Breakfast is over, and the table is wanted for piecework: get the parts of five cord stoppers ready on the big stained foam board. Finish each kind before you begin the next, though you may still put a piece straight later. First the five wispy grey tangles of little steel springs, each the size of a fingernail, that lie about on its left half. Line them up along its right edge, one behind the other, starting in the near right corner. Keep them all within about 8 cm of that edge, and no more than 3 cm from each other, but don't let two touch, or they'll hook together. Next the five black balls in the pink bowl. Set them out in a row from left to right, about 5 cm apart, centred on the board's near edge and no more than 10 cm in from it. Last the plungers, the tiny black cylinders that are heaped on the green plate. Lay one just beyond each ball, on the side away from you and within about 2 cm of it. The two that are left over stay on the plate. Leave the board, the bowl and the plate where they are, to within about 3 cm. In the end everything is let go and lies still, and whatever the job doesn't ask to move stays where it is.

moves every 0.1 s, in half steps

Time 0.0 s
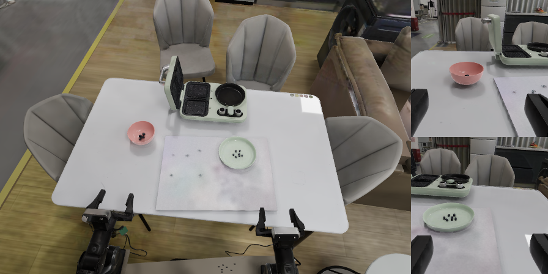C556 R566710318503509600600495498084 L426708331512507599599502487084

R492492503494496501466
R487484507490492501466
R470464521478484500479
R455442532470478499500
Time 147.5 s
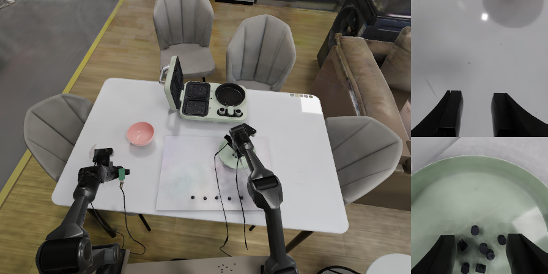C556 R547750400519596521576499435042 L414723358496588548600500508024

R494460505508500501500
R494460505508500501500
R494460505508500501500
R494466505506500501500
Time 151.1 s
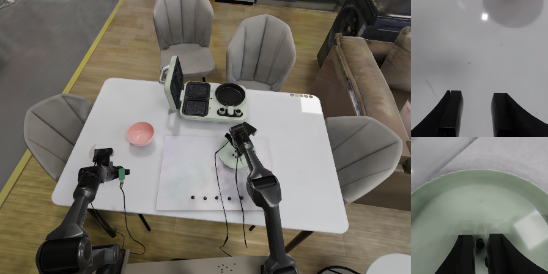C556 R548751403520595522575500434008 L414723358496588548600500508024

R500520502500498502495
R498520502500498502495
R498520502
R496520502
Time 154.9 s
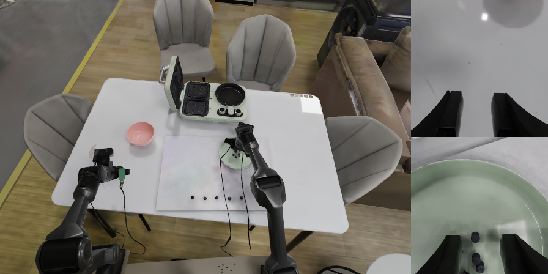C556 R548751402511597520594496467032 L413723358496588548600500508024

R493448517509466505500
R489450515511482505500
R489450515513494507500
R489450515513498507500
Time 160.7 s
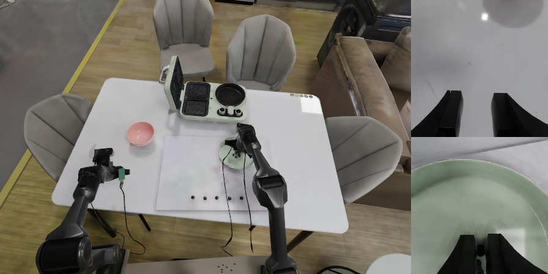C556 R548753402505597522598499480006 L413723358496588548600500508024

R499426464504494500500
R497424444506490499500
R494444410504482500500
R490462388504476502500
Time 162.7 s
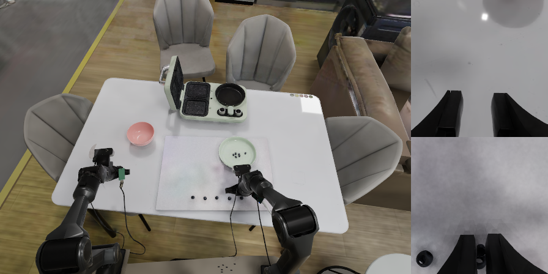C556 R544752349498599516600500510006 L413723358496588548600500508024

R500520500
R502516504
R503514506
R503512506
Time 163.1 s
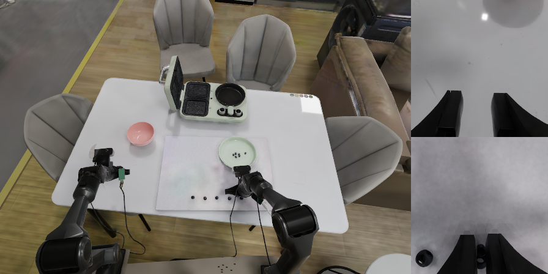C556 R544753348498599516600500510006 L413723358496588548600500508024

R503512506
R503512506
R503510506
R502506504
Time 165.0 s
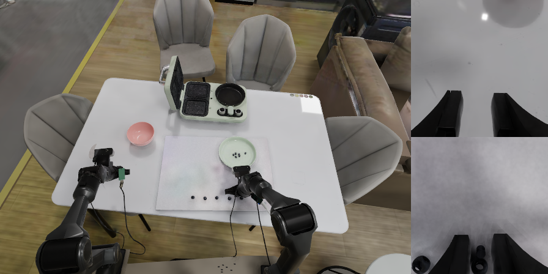C556 R544754349498599517600500510017 L413723358496588548600500508024

R505416514500502500526
R508400545504506500514
R510400569504512500500
R518424607506520501500
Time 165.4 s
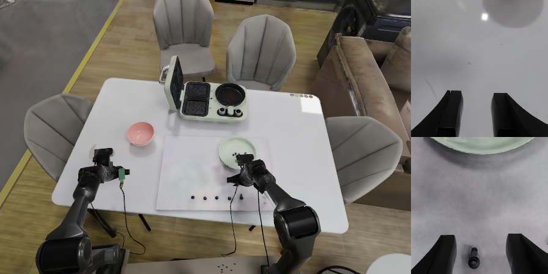C556 R546741358500598519600500505042 L413723358496588548600500508024

R526448632504526502500
R529476640504530502500
R529488640504530500500
R525496620504524500500
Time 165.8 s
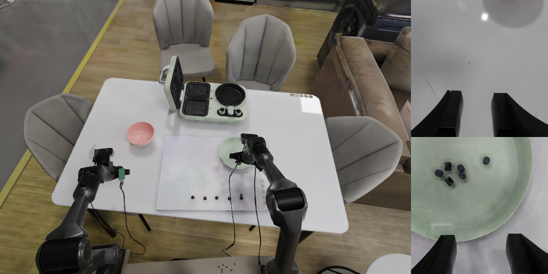C556 R550740379502598520600500491042 L413723358496588548600500508024

R520496607504520500500
R515498581504512500500
R510496563506506501500
R505490538506502501500
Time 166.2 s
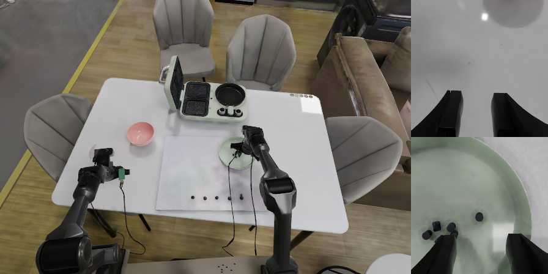C556 R553748395505598519598499482042 L413723358496588548600500508024

R502484522
R497470510506500501500
R495458509508500501500
R495452511510498501500
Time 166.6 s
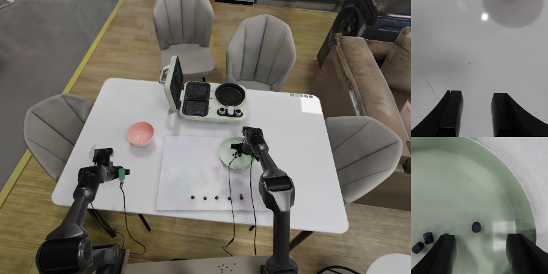C556 R554751396505598518598498481042 L413723358496588548600500508024

R493450511510498501500
R493450511510498501500
R493450511510498501500
R495454507508498501500
R494464505
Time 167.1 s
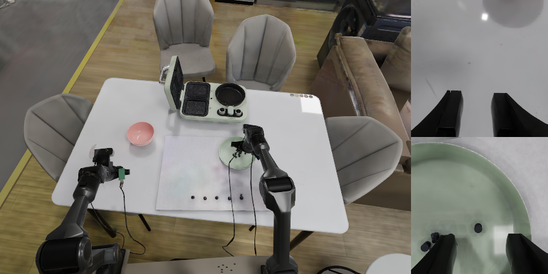C556 R554747398505598521598500481042 L413723358496588548600500508024

R496480500
R496494498
R498500496
R496502498
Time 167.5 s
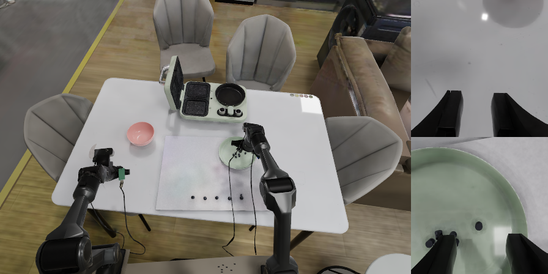C556 R554745398504597522598500481042 L413723358496588548600500508024

hold
hold
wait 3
R503508508498504500495
R503516514496508500495
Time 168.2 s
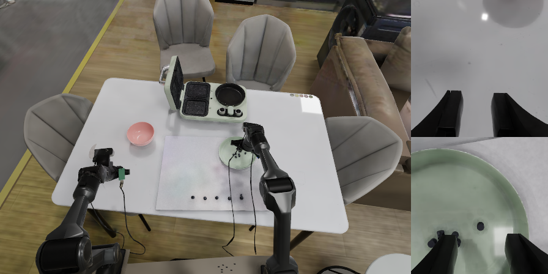C556 R553745398504597522598500482040 L413723358496588548600500508024

R506532522494512503494
R508548523492516503494
R509548515492512501494
R511542507494510501494
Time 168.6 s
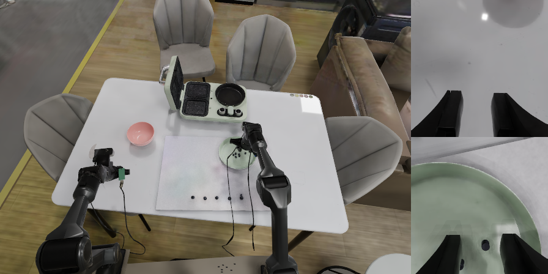C556 R553750402505598519597500477031 L413723358496588548600500508024

R510530497496506500494
R507524493498506500494
R507518491500504500494
R505514489502504500494
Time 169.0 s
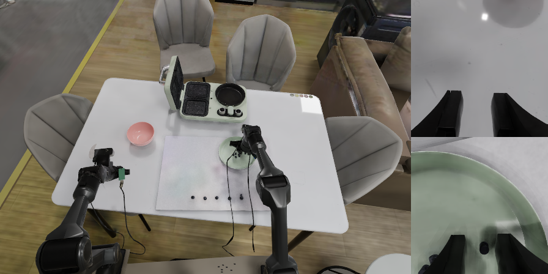C556 R553754400505598517597499476023 L413723358496588548600500508024

R506506495502504500495
R506506497
R504506500
R504506500
R504506500500502500495
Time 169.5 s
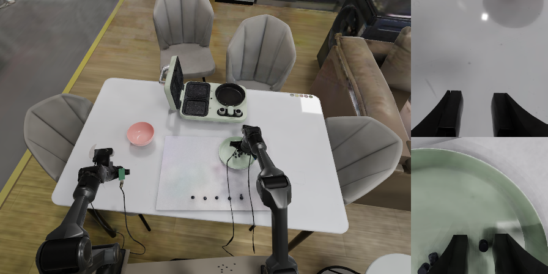C556 R553754400505598518597500475018 L413723358496588548600500508024

R504506500500502500495
R504504500500502500494
R504504500500502500495
R504504500500502500495
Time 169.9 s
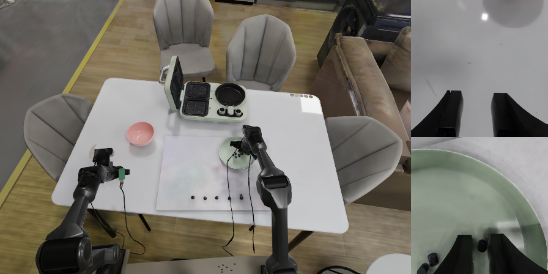C556 R554754400505598518597500475010 L413723358496588548600500508024

R502504500500500500495
R502504500500500500495
R500504500500500500495
R500504500500500500495
R500504500500500500495
R500504500500500500507
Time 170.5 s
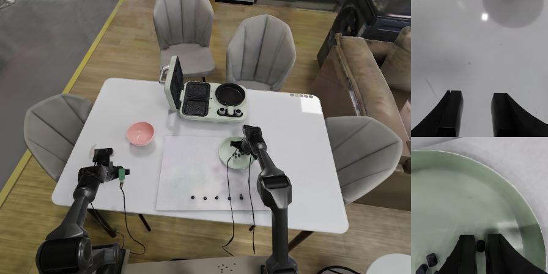C556 R554754400505598518597500474007 L413723358496588548600500508024

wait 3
R500490498
R500478498
R497456490
R494432482
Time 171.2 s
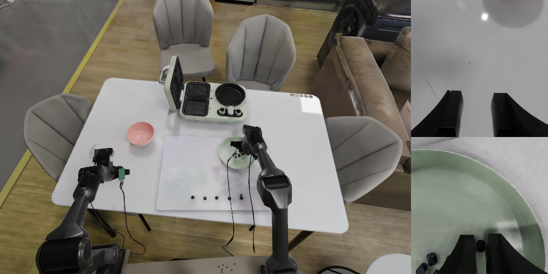C556 R554753399505598518597500474007 L413723358496588548600500508024

R482426457500494500500
R470432438500490500500
R453456404498480500500
R437474385500472500500
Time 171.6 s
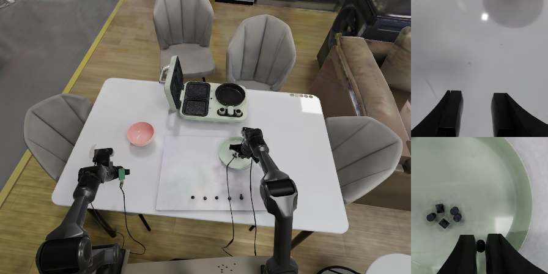C556 R550745387504599516598499479007 L413723358496588548600500508024

R428486370500464500500
R426490366502460500500
R430492376502464500500
R437494385500468502500
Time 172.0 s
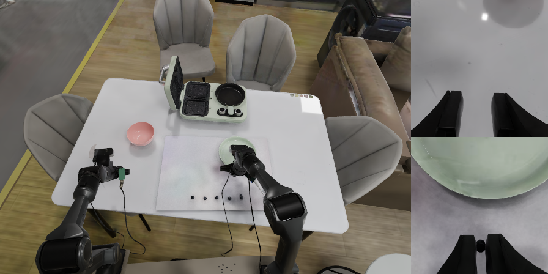C556 R539743365501599517600499499007 L413723358496588548600500508024

R449500406500476500500
R459508419498480500500
R469520443498488500500
R478530460498494500500
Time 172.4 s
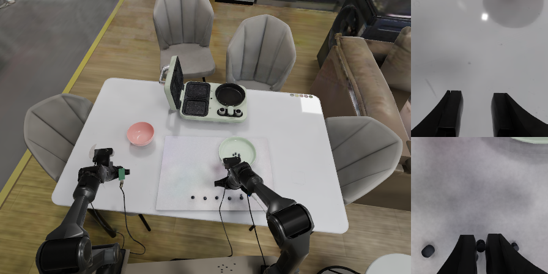C556 R533744352498599517600500509007 L413723358496588548600500508024

R486542479
R493550489
R495546494
R497542494
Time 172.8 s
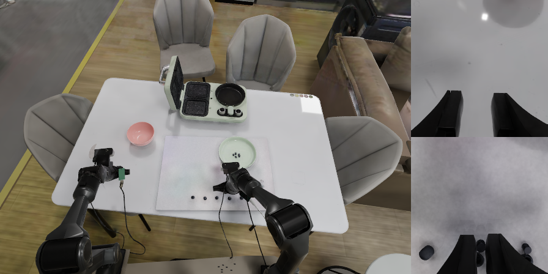C556 R532749350497598519600501509007 L413723358496588548600500508024

R499536490496498496500
R499530490496498496500
R499528488494498497500
R499526488494498497500
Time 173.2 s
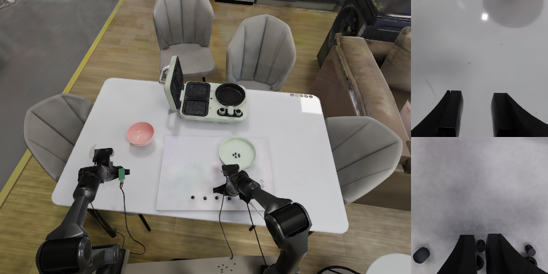C556 R532751349497598519600501509007 L413723358496588548600500508024

R499524490494500497500
R499520492494500497500
R499518494496500496500
R499516494496498496500
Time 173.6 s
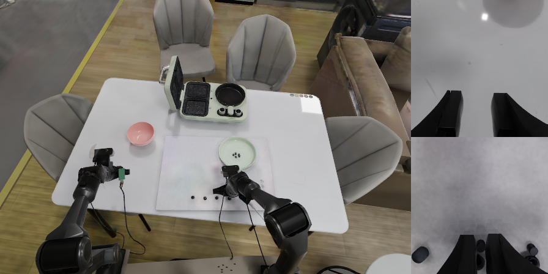C556 R532752348498598519600501509007 L413723358496588548600500508024

R500516496494498497500
R500516496494498497500
R500512496
R498506498
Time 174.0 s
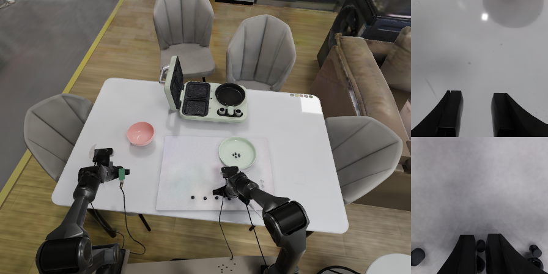C556 R532754348499599517600500509007 L413723358496588548600500508024

hold
hold
hold
hold
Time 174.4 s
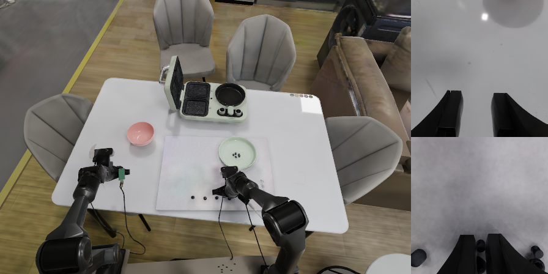C556 R532754348499599517600500509007 L413723358496588548600500508024

R502500498500500500514
R502500500500500500510
hold
hold
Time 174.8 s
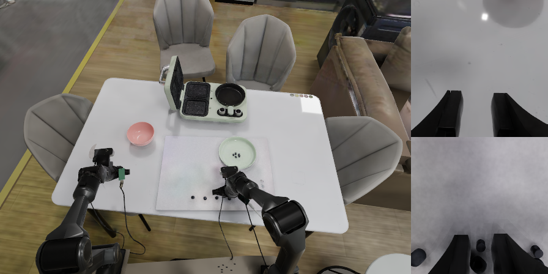C556 R532754347499599516600500509017 L413723358496588548600500508024

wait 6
R500488498
R500478498
R501446508500500500525
R502418518502502502525
R509408549504504502514
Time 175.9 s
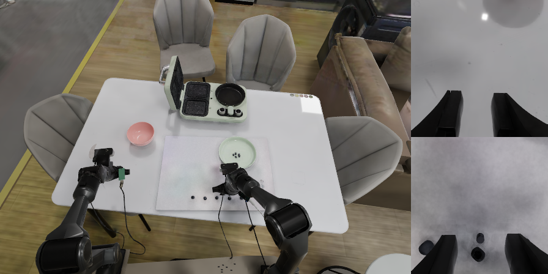C556 R532747349499599516599499510041 L413723358496588548600500508024

R519414575504506502500
R531438616504510502500
R537462641504512502500
R538488649502512502500
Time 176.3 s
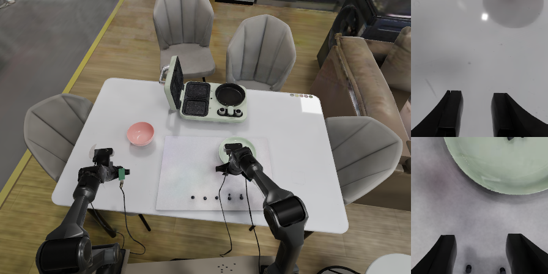C556 R534738366499598519600499507042 L413723358496588548600500508024

R537498645502512502500
R532506628504508502500
R528506612504508502500
R522508586504504502500
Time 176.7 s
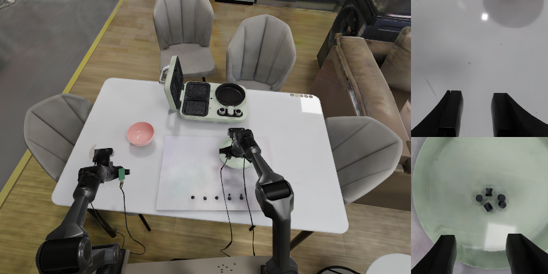C556 R540743390501598519600499502042 L413723358496588548600500508024

R518508569
R512504543
R509498527506502503500
R503484516506502503500
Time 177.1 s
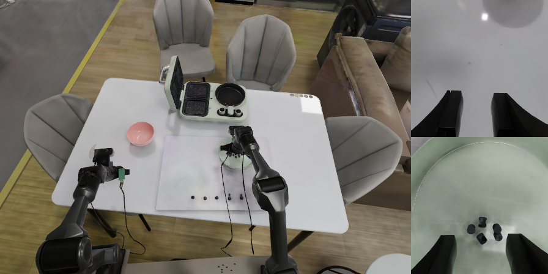C556 R541749395501599517600498502042 L413723358496588548600500508024

R503472514508502503500
R501466514510502503500
R501464512510502503500
R501464512510504503500
R501464512510504503500
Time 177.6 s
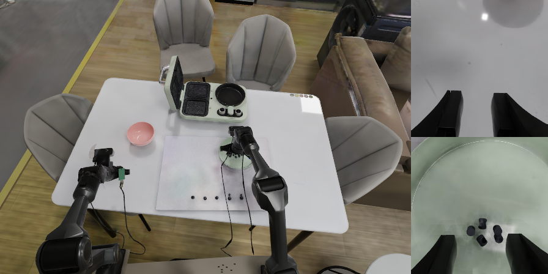C556 R541749395501599517600498502042 L413723358496588548600500508024

R501468512508502503500
R503472510508502503500
R503484508
R500492504
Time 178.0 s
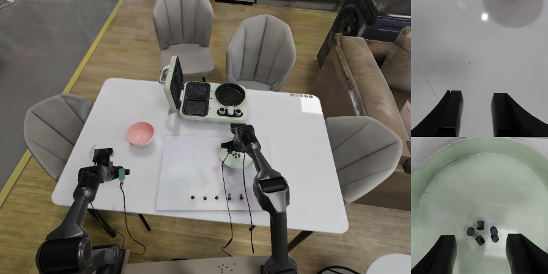C556 R542745397500598521600499501042 L413723358496588548600500508024

hold
hold
hold
R499508508498500500495
R500512520498500500495
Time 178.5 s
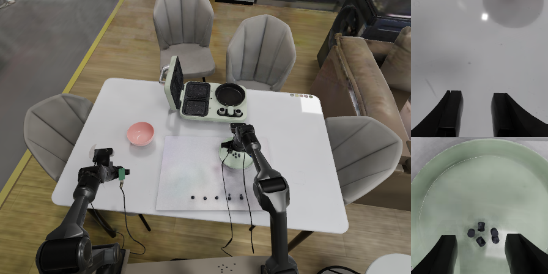C556 R542745397500598521600500501040 L413723358496588548600500508024

R501528530498500500494
R505546532496500498494
R506548520494500499494
R505540508494500499494
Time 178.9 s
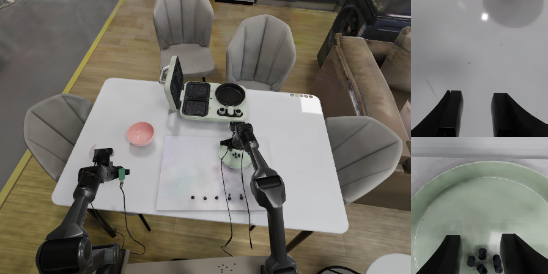C556 R542750403500598522600500500031 L413723358496588548600500508024

R502530496496498498494
R501522492498498498494
R501516488498498498494
R501508484500498500494
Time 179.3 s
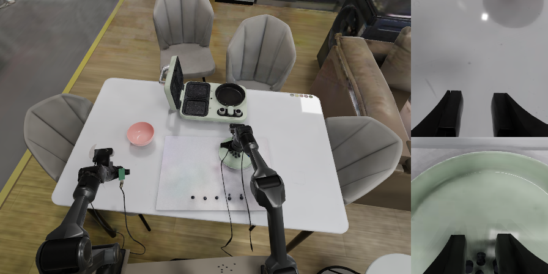C556 R542754402500598521600500500022 L413723358496588548600500508024

R500506482500498500494
R498506482
R499506486
R497506490
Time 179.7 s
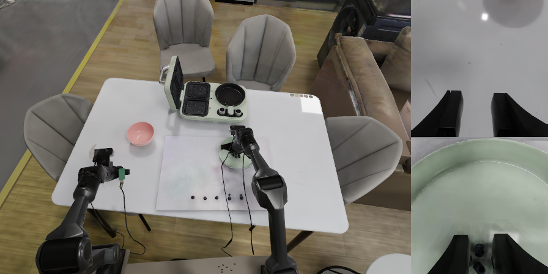C556 R542754400500598522600500500018 L413723358496588548600500508024

R497506492
R497506494
R497506494496498498495
R497506494496498498495
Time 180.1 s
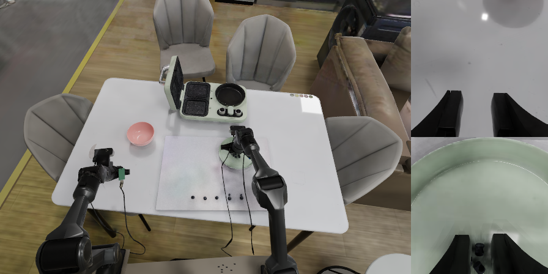C556 R542754400500598522600500500015 L413723358496588548600500508024

R497506494498498498494
R498506496498500498495
R498506496498500498495
R500504496498500498495
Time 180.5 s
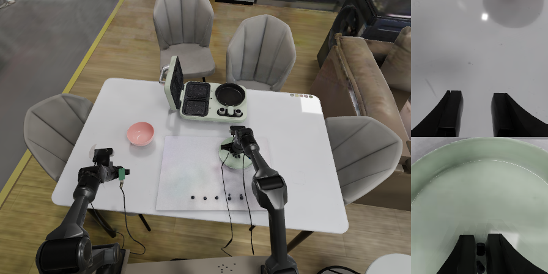C556 R542754400500598522600500500007 L413723358496588548600500508024

R502504496498500498495
R502504496498500498495
R502504498498500500495
R502504498498500500507
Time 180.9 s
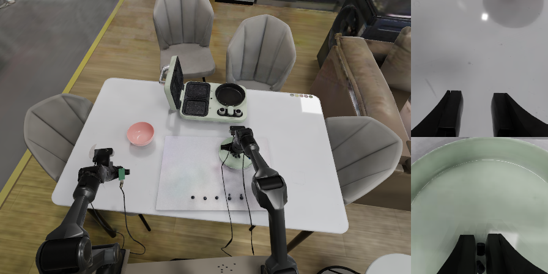C556 R542754400500598522600500500007 L413723358496588548600500508024

R500504498
R500504498
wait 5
R498490498
R498478498
R495454490
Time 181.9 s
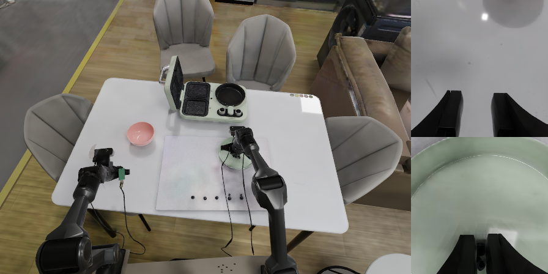C556 R542753399501598519600499500007 L413723358496588548600500508024

R493432489
R479426472
R468426453506498501500
R450448418506496501500
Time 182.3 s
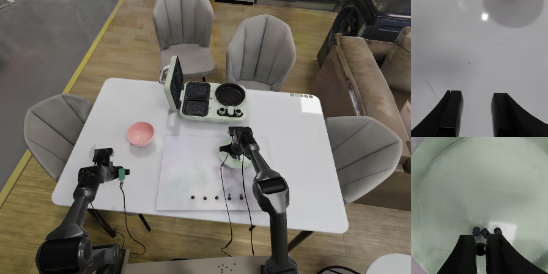C556 R539746391501599516600499501007 L413723358496588548600500508024

R436468395504494502500
R429480382506492501500
R427484378506492503500
R434486390506492503500
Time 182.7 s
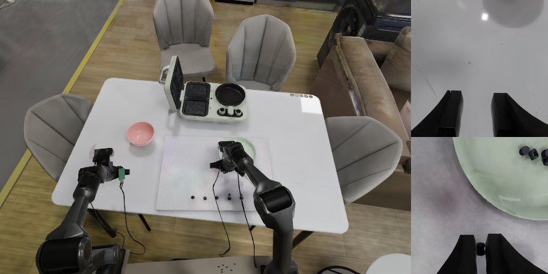C556 R528744369500599514600499507007 L413723358496588548600500508024

R439490399506494503500
R451496420506496501500
R460504433506498501500
R472516456
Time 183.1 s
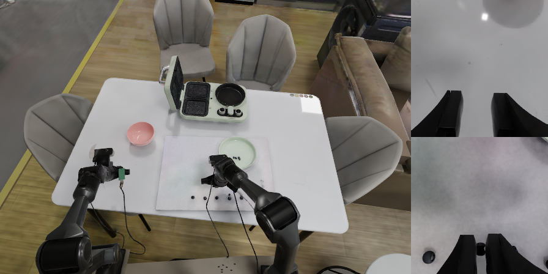C556 R519744353499599514600500510007 L413723358496588548600500508024

R480526474
R489538491
R494546501
R498542504
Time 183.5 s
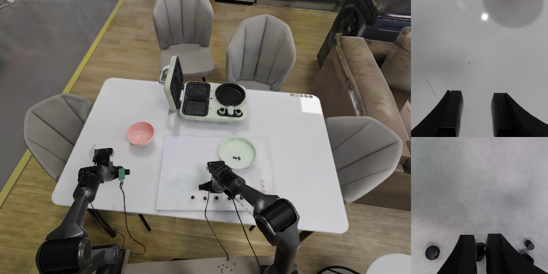C556 R518749350498599516600500509007 L413723358496588548600500508024

R498538504
R500530500
R500526498
R500524498
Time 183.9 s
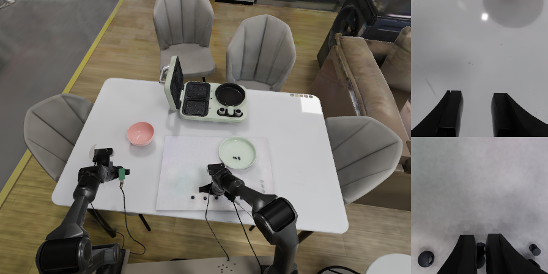C556 R518752349498599516600500509007 L413723358496588548600500508024

R498522498
R498518500
R500514502
R500512504
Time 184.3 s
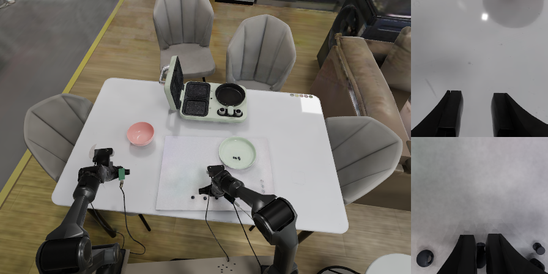C556 R518753348498599516600500509007 L413723358496588548600500508024

R501512506
R501512506
R501510506
R500510504
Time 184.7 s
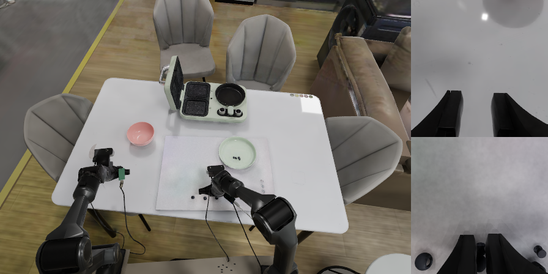C556 R518754348498599517600500509007 L413723358496588548600500508024

R500506504
hold
hold
hold
